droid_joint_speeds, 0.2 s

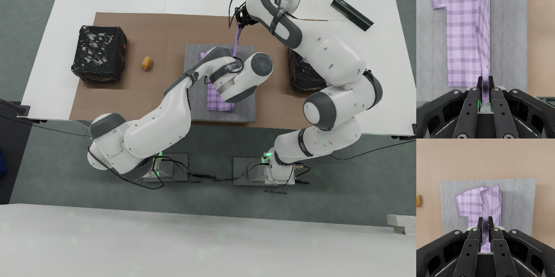R joints 4 -4 20 -102 13 113 22, 535 -109 337, 16 27 -95, 2 -96 -27, 11. L joints 17 -32 -78 -106 -13 106 -54, 245 -105 280, 31 7 -95, 0 -100 -7, 11. Camera -221 8 1101, 25 1 -97, 5 -100 0

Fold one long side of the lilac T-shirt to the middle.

[-0.03, 0.00, 0.03, 0.00, 0.01, 0.00, 0.00, 1.00, -0.01, 0.04, -0.01, -0.01, 0.04, 0.01, -0.03, 1.00]
